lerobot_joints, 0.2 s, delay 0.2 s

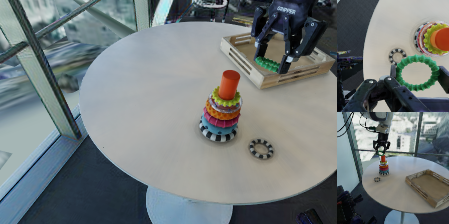R joints 12 7 -4 -119 15 118 98, 524 131 239, -15 20 -97, 98 -9 -17, 63. Camera 285 501 500, 61 -34 -72, -49 -87 0
{"j1.pos": 12.5, "j2.pos": 6.9, "j3.pos": -3.5, "j4.pos": -118.5, "j5.pos": 14.6, "j6.pos": 118.1, "j7.pos": 98.5, "grip.pos": 71}

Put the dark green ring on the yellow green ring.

{"j1.pos": 11.8, "j2.pos": 18.7, "j3.pos": -2.8, "j4.pos": -105.1, "j5.pos": 17.6, "j6.pos": 113.6, "j7.pos": 97.8, "grip.pos": 26}
